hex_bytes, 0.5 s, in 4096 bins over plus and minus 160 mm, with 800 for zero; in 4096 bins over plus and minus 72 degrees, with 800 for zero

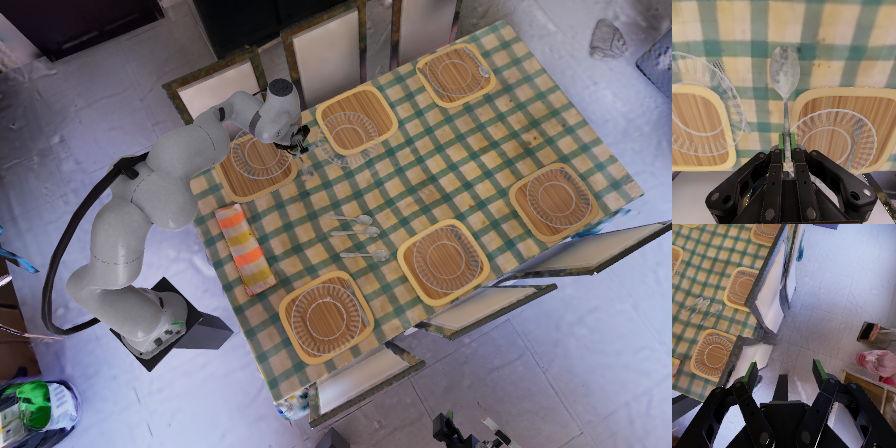R 289 1011 -163, 31 88 37, 76 1 -65, 88. L -145 1326 692, 2 100 -2, -87 0 -50, 12. Camera 1412, 0 96 29, 100 0 0

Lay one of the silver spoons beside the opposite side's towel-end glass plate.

800800800800800800000707759A8A7FA802817FFF
